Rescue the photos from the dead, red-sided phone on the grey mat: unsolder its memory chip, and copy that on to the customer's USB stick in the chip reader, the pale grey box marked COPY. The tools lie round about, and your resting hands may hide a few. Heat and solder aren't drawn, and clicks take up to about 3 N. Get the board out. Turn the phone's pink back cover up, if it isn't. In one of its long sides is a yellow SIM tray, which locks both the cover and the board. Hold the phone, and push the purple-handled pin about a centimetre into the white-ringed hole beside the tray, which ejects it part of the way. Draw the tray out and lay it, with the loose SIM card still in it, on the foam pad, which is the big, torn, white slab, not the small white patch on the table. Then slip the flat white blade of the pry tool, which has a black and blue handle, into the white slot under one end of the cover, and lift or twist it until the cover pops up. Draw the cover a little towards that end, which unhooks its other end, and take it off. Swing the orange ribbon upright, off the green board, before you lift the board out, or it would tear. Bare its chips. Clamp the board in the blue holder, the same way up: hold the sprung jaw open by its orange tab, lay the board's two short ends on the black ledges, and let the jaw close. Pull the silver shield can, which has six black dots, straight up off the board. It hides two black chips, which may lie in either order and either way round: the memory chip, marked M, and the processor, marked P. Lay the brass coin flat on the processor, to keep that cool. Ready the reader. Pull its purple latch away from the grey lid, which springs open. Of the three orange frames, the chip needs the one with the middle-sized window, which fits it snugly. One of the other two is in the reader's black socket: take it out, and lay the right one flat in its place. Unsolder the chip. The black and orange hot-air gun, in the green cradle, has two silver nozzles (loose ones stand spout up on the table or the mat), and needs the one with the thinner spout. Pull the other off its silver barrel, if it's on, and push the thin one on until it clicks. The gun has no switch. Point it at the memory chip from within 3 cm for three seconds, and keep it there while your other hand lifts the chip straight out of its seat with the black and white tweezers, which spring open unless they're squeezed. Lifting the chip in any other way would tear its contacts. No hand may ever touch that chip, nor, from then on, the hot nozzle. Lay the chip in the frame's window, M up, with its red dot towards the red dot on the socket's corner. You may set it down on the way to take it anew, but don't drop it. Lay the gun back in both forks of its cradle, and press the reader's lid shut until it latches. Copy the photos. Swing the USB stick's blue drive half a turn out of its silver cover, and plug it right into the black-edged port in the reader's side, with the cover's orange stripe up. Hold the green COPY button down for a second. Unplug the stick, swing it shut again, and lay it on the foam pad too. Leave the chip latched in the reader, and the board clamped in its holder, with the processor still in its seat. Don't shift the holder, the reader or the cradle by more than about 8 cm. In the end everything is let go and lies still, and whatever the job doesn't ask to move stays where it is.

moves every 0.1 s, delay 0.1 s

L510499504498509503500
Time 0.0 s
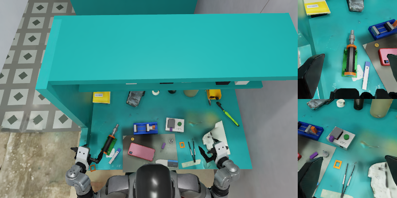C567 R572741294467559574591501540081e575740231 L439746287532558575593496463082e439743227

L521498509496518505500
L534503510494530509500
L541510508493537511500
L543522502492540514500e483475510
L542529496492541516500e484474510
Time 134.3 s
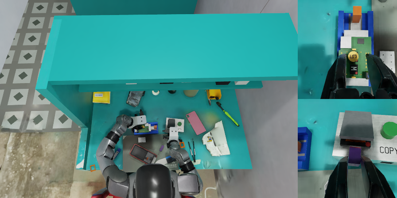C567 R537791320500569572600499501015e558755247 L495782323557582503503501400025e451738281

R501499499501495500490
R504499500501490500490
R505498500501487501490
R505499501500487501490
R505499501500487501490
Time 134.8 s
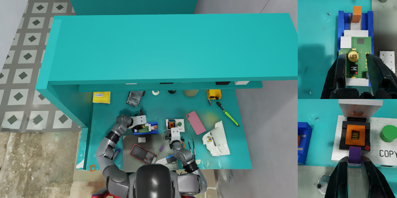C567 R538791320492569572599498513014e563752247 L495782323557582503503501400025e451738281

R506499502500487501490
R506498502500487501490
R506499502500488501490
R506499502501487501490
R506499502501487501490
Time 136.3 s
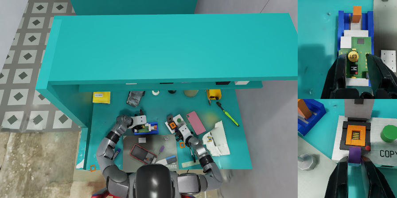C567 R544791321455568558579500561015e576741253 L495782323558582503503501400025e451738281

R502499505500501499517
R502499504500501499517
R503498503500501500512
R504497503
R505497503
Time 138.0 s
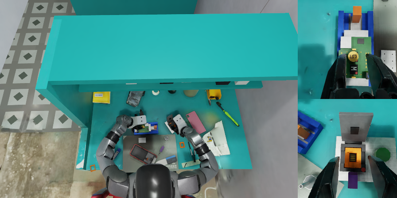C567 R539784329467580550582499557037e573740265 L495782323558582503503501400025e451738281

R502507504496503498500
R504502503
R504498503
R503497504
R503497504
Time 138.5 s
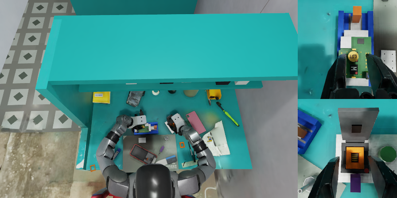C567 R539787329469583546583500556037e571740269 L495782323558582503503501400025e451738281

R503496504
R502496505
R502495505
R503496505
R503496504
R503495505
R503495505
R503495505
R503495505
R503495505
R503495505
R503496504
R502497503
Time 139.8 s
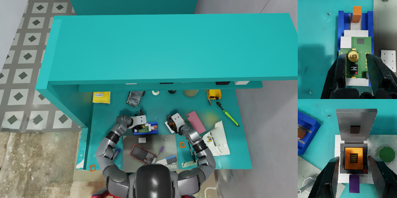C567 R539786329470583546583500555037e571740269 L495782323558582503503501400025e451738281

R501498501
hold
hold
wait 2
R500505498500501500500
R500510496500502500500
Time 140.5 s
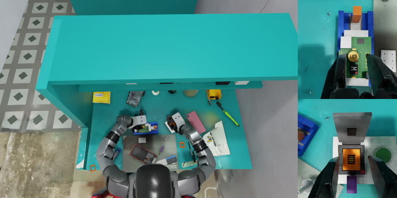C567 R540786330470583547584499555037e571740269 L495782323558582503503501400025e451738281

R499514497
R499516499
R500517500
R500518499
R500512499
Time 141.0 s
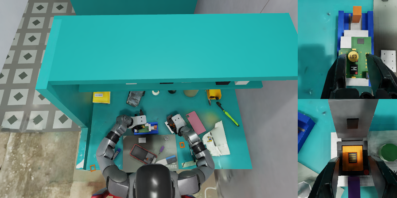C567 R540791329471583548585499553037e570742267 L495782323558582503503501400025e451738281

R500507498
R499506497
R500506496
R500506496
R499506496
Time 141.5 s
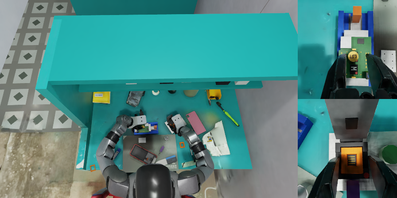C567 R539792330470582549585499553037e569742267 L495782323558582503503501400025e451738281

R500506496498500499482
R500506495498500499482
R501505496498500499490
R501505496498500499493
R501506496498500499493
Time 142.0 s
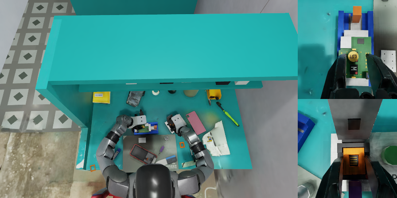C567 R539792330469582549585500553027e569742267 L495782323558582503503501400025e451738281

R501505496498500499493
R502506496
R501506496
R501502497
R500498498
R501486496499500499490
R503475494
R504462482505499503490
R505455471508497506490
R499463465510497507490
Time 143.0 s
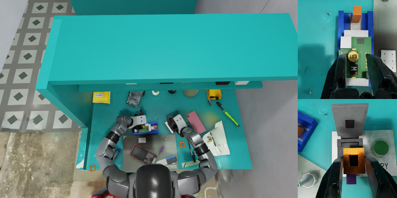C567 R542784326471581550585498553027e573740264 L495782323558582503503501400025e451738281

R489472467512498508490
R484486472511499507490e498509458
R485491478511500505490e494508463
R484507470507499502490
R482521457503498500490
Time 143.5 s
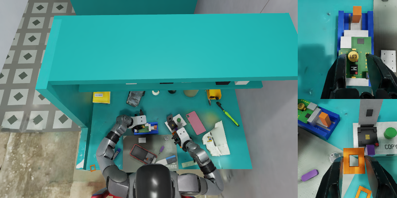C567 R539777311463572559585500553027e577741245 L495782323558582503503501400025e451738281

R482532458495495496490
R484535465489493493490
R489535474487494492490
R494536475487496493490
R497530483491498496490
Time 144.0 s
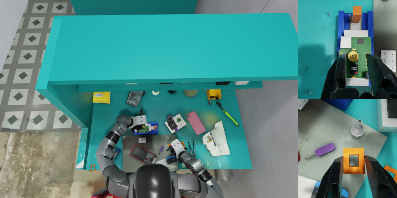C567 R535789297465579551581498558027e575742237 L495782323558582503503501400025e451738281

R497526488494499498490
R497517492497499500490
R496509493
R496504494
R497504493
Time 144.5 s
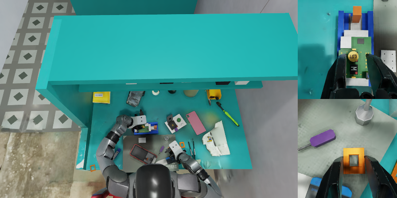C567 R535796295468582547581498559027e574743238 L495782323558582503503501400025e451738281

R497504493
R497504493
R497504493
R497504493
R497504493
R497504493
R497504493
R498503495
R498502497
R499501498
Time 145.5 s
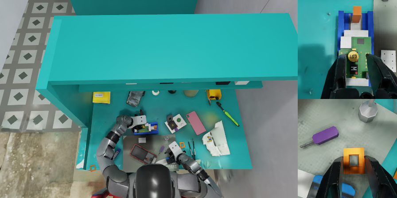C567 R535797293467583546580499559027e574743237 L495782323558582503503501400025e451738281

hold
hold
R499503499
R499506499
R499506499500500500514
R499503499500500500513
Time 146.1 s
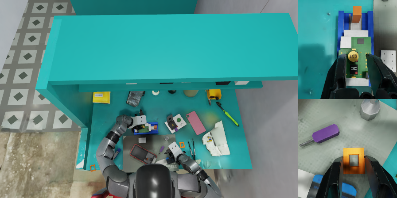C567 R535798293468583546580499559028e574743237 L495782323558582503503501400024e451738281

R499501499500500501508
R496501497
R496501497
R496501497
R497501498
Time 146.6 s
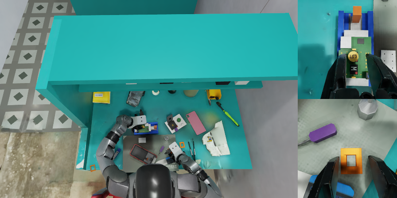C567 R535798293468582547581498559038e574743237 L495782323558582503503501400024e451738281

R497501498
R498490498
R498478498
R503475501499504501500
R509480505500508500500
R518488507500514500500
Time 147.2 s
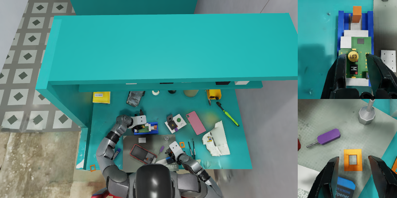C567 R535793293468583546582499558038e574742236 L495782323558582503503501400024e451738281

R524491509500518500500
R525493509500518500505
R523493509500516500505
R523494508500517500500
R525494509500518500500
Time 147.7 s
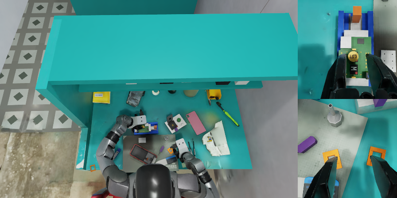C567 R544789297480583552593499537042e572744234 L495782323558582503503501400024e451738281

R525497508500518500500
R524500507500516500500
R516507505500511500500
R509513503500506500500
R504510503
